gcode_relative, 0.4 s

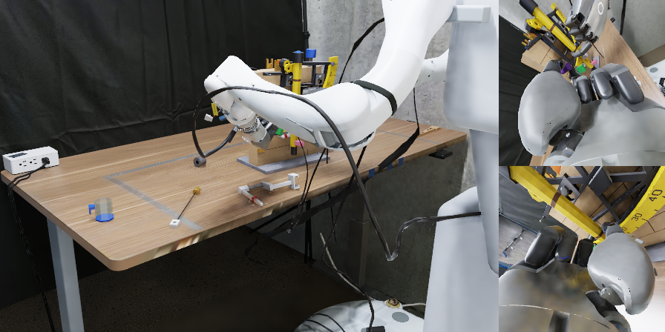R 449 53 180, 99 -14 8, -14 -99 0, 19, tips -78 -148 222, -76 -176 223, -38 -138 130, -17 -140 127, 0 -149 119. L 417 201 208, 15 -95 29, 11 -28 -95, 12, tips -51 160 216, -53 182 218, -22 149 125, -2 151 121, 15 158 110. Camera -520 1135 496, 69 -64 -32, -68 -73 0

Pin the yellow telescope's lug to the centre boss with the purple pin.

T1 G91 G1 X0.6 Y0.1 Z7.5 A0.0 B0.3 C-0.1 S0.0
T2 G91 G1 X0.0 Y0.0 Z0.0 A0.0 B0.0 C0.0 S0.0
